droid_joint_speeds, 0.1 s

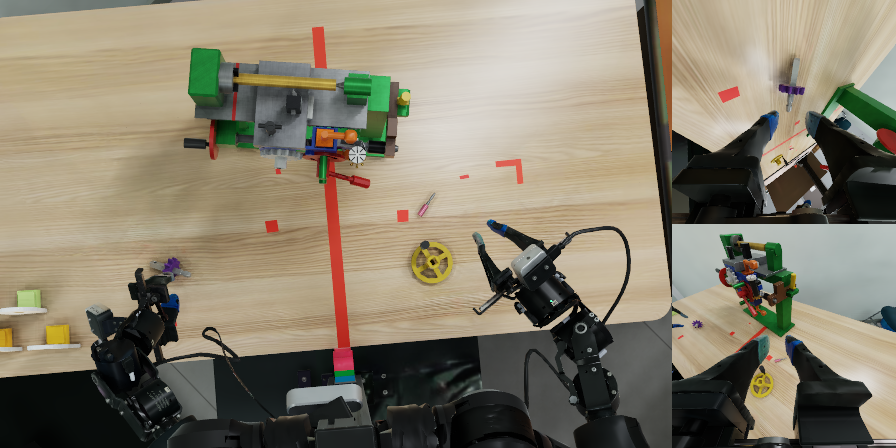R joints -44 50 14 101 35 31 16, 251 -214 224, 80 54 -26, 56 -83 -2, 19. L joints 17 -9 -35 87 -73 35 58, 216 260 61, 54 -26 -80, 83 3 55, 35. Camera 175 0 1470, 8 -1 -100, -9 -100 0

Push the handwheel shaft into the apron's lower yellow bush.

[0.00, 0.00, 0.00, 0.00, 0.00, 0.00, 0.00, 0.80, 0.01, 0.01, 0.02, 0.02, 0.04, 0.08, -0.01, 0.62]
